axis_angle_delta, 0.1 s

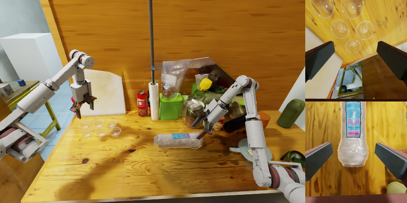R 631 -231 89, 0 45 -89, 100 2 0, 77. L 728 338 142, 8 15 -99, -88 48 0, 77. Base. Camera 109 0 623, 83 -2 -55, -2 -100 0

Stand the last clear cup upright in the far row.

done
